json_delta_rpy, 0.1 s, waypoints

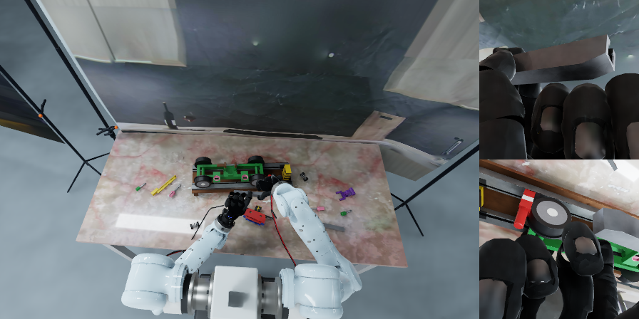R 404 -84 238, -15 48 -87, -98 5 20, 30, tips -33 -121 202, -7 -161 190, -7 -127 125, 12 -123 117, 18 -112 91. L 401 -45 235, 64 -75 -14, 24 2 97, 14, tips -2 133 207, 11 145 193, 4 121 123, 13 120 110, 29 119 94. Camera -91 -23 1274, 54 3 -84, 5 -100 0

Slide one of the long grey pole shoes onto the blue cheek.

{"right": {"position": {"x": -1.9, "y": 2.4, "z": -3.3}, "rotation": {"roll": 0.0, "pitch": 0.2, "yaw": -0.1}, "grip": 0.32, "thumb": {"thumb_x": 0.0, "thumb_y": 0.1, "thumb_z": 0.0}}, "left": {"position": {"x": -0.3, "y": 0.3, "z": -0.7}, "rotation": {"roll": -0.1, "pitch": 0.0, "yaw": -0.1}, "grip": 0.00, "thumb": {"thumb_x": -0.2, "thumb_y": -0.1, "thumb_z": 0.1}, "index": {"index_x": -0.1, "index_y": 0.2, "index_z": 0.1}, "little": {"little_x": -0.1, "little_y": 0.1, "little_z": -0.1}}}
